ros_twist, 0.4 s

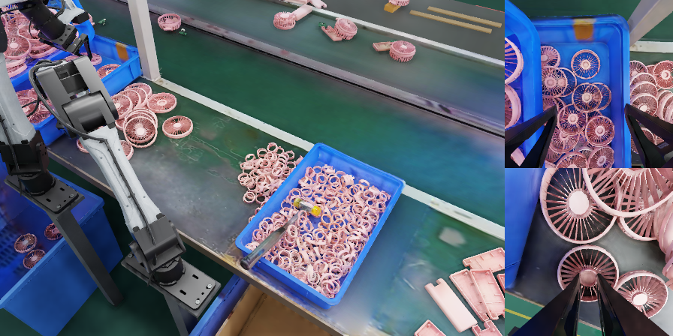R 190 245 25, 21 12 -97, 49 -87 0, 25. L 345 428 151, 41 0 -91, 5 -100 2, 97. Camera -215 -559 775, 55 36 -75, 55 -84 0

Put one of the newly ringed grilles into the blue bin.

right_twist: {linear: {x: -0.011, y: 0.005, z: 0.031}, angular: {x: 0.03, y: -0.01, z: -0.01}}
right_gripper: {position: 0.014}
left_twist: {linear: {x: 0.000, y: 0.000, z: 0.000}, angular: {x: 0.00, y: 0.00, z: 0.00}}
left_gripper: {position: 0.098}
